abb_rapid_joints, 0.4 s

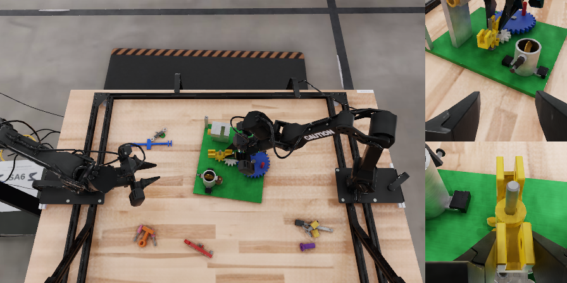R joints -18 105 48 14 -15 -13, 104 -26 55, -1 76 -65, 100 0 -1, 21. L joints -23 37 18 -15 -37 -23, 6 209 146, 31 -83 -46, -94 -34 0, 37. Camera -306 25 1042, 42 0 -91, 0 -100 -1
T_ROB_R: MoveAbsJ [-18.2,104.6,48.3,14.0,-14.6,-12.8], vmax, fine, tool0;
T_ROB_R: g_MoveTo 20.9;
T_ROB_L: MoveAbsJ [-22.8,37.4,17.6,-15.1,-36.9,-23.2], vmax, fine, tool0;
T_ROB_L: g_MoveTo 36.8;

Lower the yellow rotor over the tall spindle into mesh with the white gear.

T_ROB_R: MoveAbsJ [-18.2,105.9,47.7,16.2,-14.6,-12.9], vmax, fine, tool0;
T_ROB_R: g_MoveTo 4.4;
T_ROB_L: g_MoveTo 37.1;
